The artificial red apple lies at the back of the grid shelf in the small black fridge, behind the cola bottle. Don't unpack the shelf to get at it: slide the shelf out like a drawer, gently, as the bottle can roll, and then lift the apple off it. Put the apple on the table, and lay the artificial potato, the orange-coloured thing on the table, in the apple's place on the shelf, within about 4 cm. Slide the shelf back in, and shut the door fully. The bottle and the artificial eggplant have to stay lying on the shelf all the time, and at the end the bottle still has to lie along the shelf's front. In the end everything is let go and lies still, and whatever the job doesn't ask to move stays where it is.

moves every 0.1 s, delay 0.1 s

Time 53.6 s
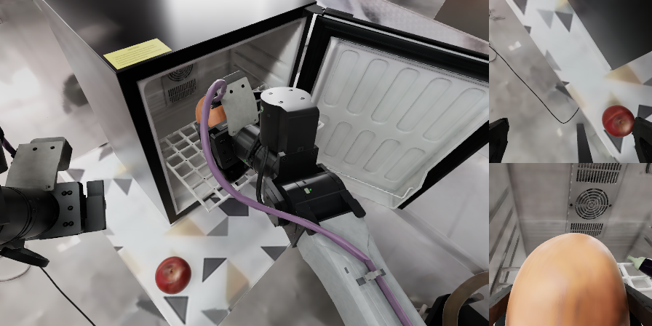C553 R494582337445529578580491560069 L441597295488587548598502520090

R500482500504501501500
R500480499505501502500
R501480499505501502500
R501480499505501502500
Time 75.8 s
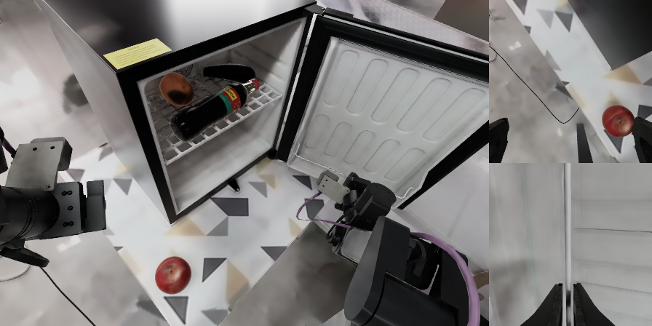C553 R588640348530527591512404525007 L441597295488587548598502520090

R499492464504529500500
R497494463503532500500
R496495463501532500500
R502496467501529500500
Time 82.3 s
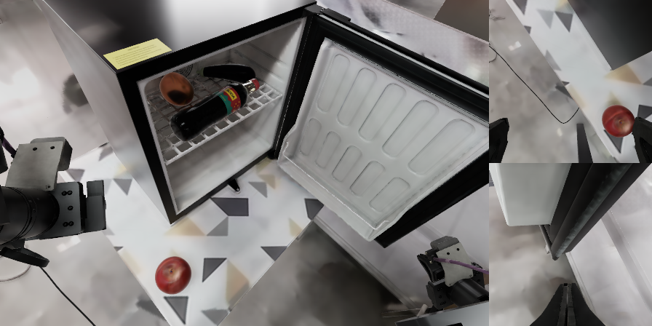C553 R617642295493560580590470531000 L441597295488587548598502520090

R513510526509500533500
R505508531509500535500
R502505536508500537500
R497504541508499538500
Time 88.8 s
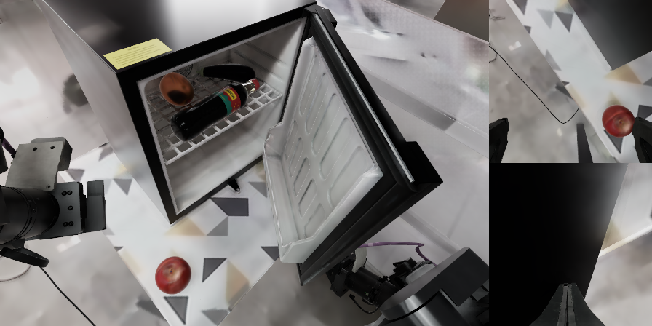C553 R559656300438545565578544545000 L441597295488587548598502520090

R461494509504495497500
R470492509505498498500
R472489512505498499500
R471488514505497500500
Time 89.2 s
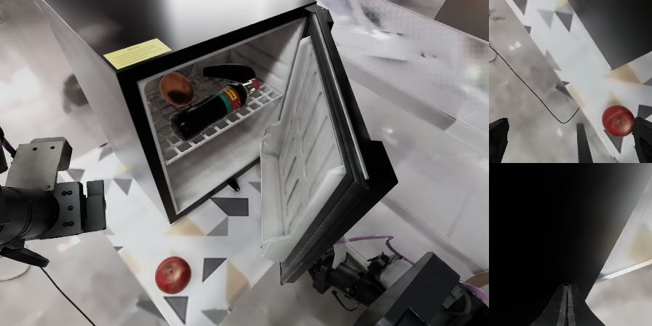C553 R547656301435546561576541551000 L441597295488587548598502520090

R463486515506494500500
R473488513506496501500
R473485514506497501500
R472482516506496502500
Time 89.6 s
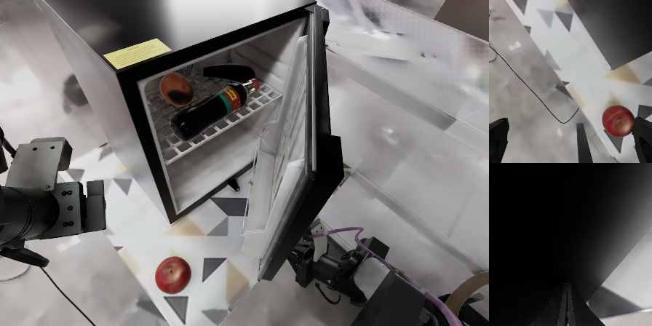C553 R536653303430544556571540558000 L441597295488587548598502520090

R464478517507494501500
R474479516507496501500
R475478517507498501500
R474476519508499500500
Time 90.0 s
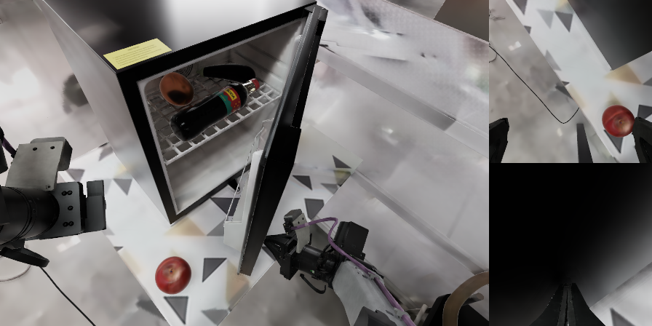C553 R525649306425542551565538565000 L441597295488587548598502520090

R468473521510498498500
R478476521509501497500
R474468528513502498500
R468460534516502499500
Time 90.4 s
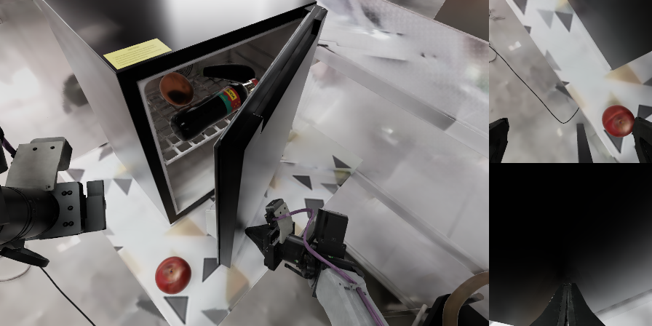C553 R514644309421539547560535571000 L441597295488587548598502520090

R461459536517501499500
R464460539517503500500
R474464538516505501500
R476468537516506501500
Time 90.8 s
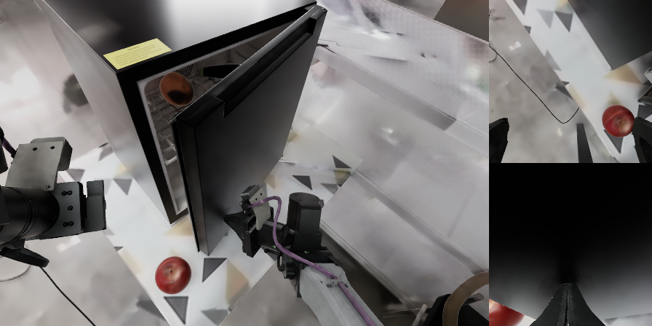C553 R501638314419537545556530577000 L441597295488587548598502520090

R475468535517505502500
R475470533517505502500
R478470531518505503500
R483472528517506503500
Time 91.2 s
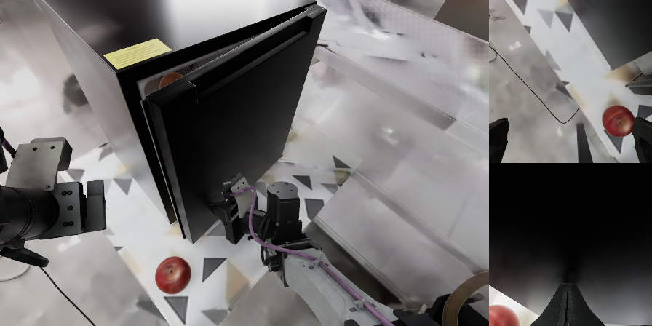C553 R492637320419536546556526579000 L441597295488587548598502520090

R486472525517506504500
R487472525516506504500
R486471526517506504500
R485474524515505504500
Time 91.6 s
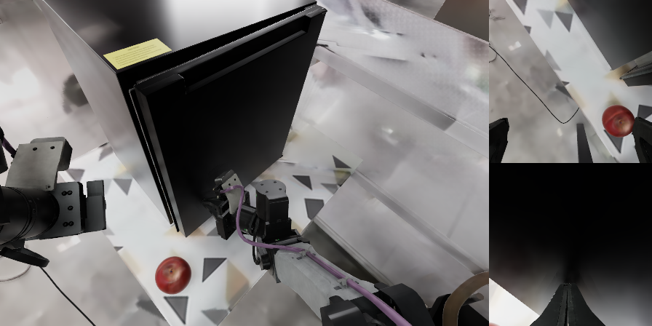C553 R488638323419534548557523579000 L441597295488587548598502520090

R485475521514503504500
R491473518513503504500
R496473514511503504500
R498482505507502503500
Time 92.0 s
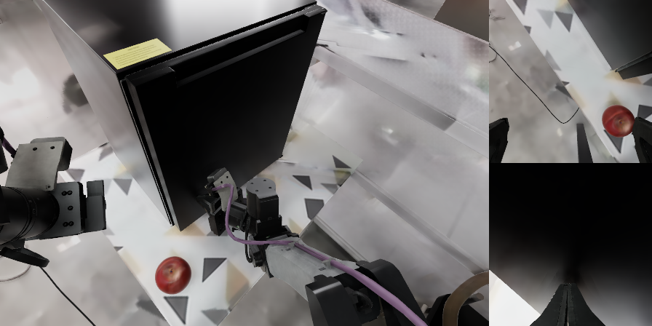C553 R484639325420533549557520580000 L441597295488587548598502520090

R498492498503501503500
R506492485501499502514
R515492473500498501506
R521488466500497501500
R527472467500499502540
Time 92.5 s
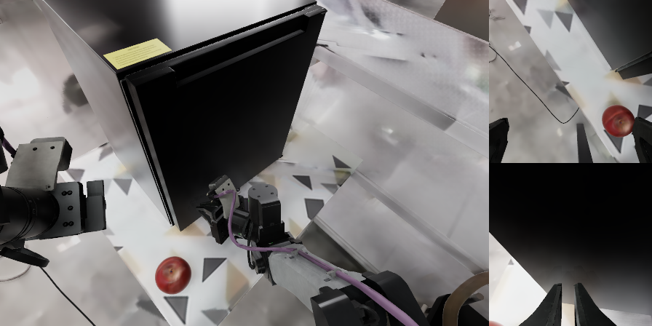C553 R487641319419536546556524579005 L441597295488587548598502520090

R529464468497502501540
R521449480504502502540
R511439492510501502540
R503452502510500502537
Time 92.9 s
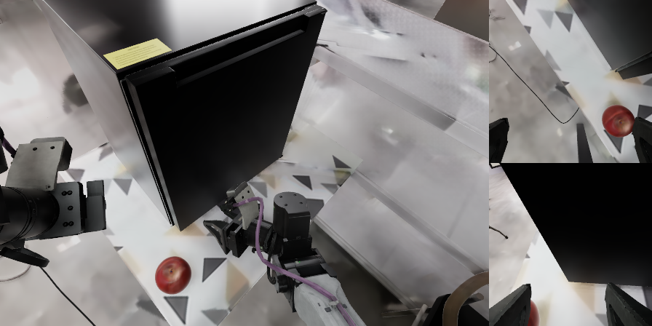C553 R495630311419535548557525578062 L441597295488587548598502520090

R501466505508500501517
R501482503506501501500
R501485503506501501500
R501482505508501501500
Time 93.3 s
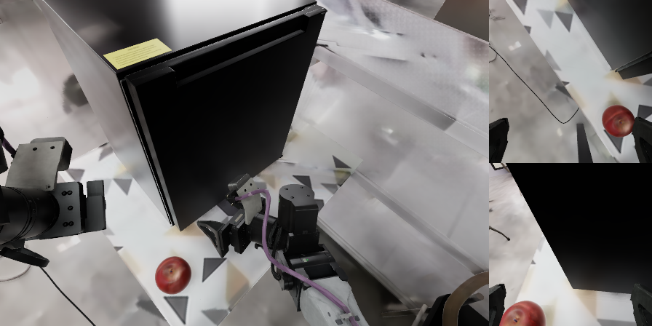C553 R495624311419534547556525579089 L441597295488587548598502520090

R501481505508501501500
R501480506509501501500
R501479506509501502500
R501480506509501502500
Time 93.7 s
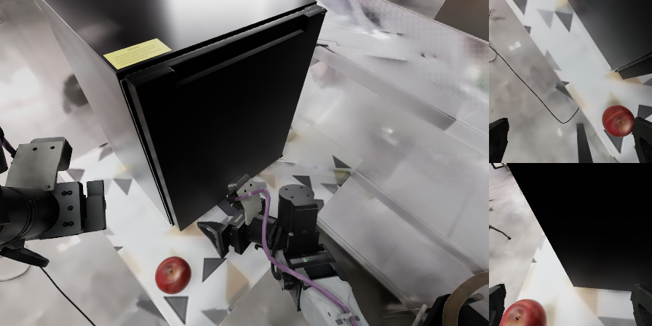C553 R495624311419535547556525579089 L441597295488587548598502520090

R501484505508501501500
R500490504505501501500
R500495502
hold
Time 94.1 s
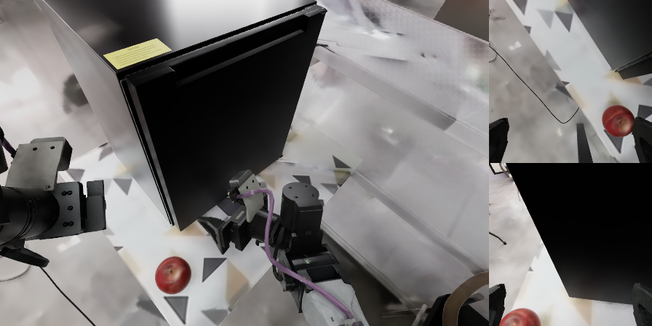C553 R495620312419530550556520580089 L441597295488587548598502520090

hold
hold
R500502500
R501502500
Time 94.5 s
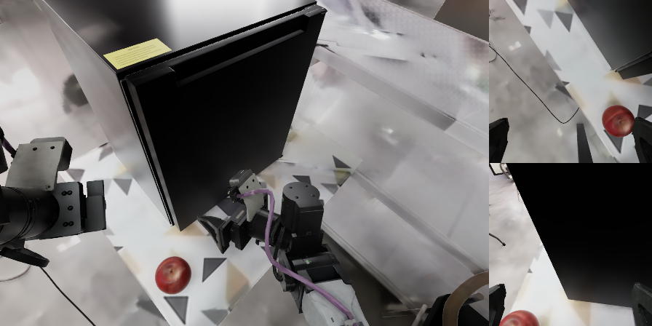C553 R495619312419530550556519580089 L441597295488587548598502520090

R501502500
R501502500
R500502500
R500502500
